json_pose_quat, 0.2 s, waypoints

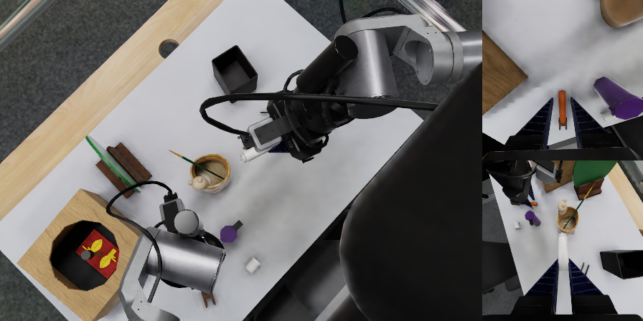R 254 -100 134, 17 47 -86, 94 -34 0, 20. L 216 149 15, 1 0 -100, -49 -87 0, 37. Camera 176 60 995, 11 -12 -99, -74 -68 0
{"right": {"position": [0.254, -0.100, 0.134], "rotation": [0.150, -0.791, -0.554, -0.214], "gripper": 0.020}, "left": {"position": [0.216, 0.149, 0.015], "rotation": [0.001, -0.967, 0.253, -0.003], "gripper": 0.037}}

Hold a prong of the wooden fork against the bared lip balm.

{"right": {"rotation": [0.149, -0.791, -0.554, -0.214], "gripper": 0.000}, "left": {"position": [0.216, 0.149, 0.012], "rotation": [0.002, -0.967, 0.254, -0.003], "gripper": 0.033}}
